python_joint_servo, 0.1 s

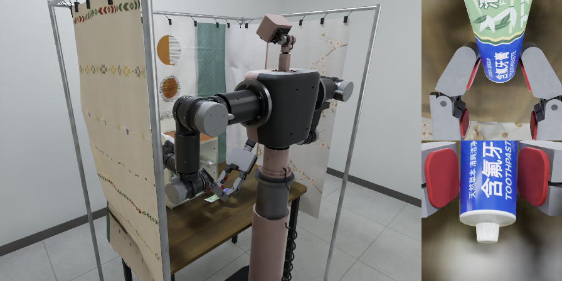R joints -85 96 92 -77 37 87 -100, 301 9 56, -4 68 -74, 100 7 1, 32. L joints -91 -89 -94 96 -39 -98 87, 296 61 78, -1 -61 -79, 100 0 -1, 106. Camera -596 848 805, 72 -60 -34, -64 -77 0
right.servo_j([-1.481, 1.669, 1.599, -1.345, 0.639, 1.516, -1.750])
right.gripper.move(0.032)
left.servo_j([-1.586, -1.559, -1.645, 1.676, -0.680, -1.715, 1.514])
left.gripper.move(0.106)

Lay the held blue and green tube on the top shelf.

left.servo_j([-1.590, -1.551, -1.652, 1.696, -0.689, -1.737, 1.504])
